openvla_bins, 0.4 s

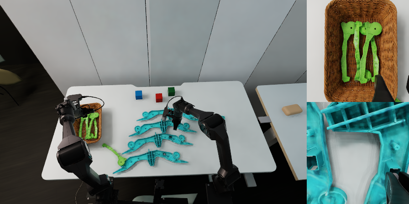R 153 142 1176, 2 55 83, 24 -81 53, 9. L -403 74 996, -5 23 97, 99 -14 8, 31. Camera 1095, -2 -56 -83

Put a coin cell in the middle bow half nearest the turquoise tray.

128 128 129 128 128 128 0 128 128 128 128 128 128 82
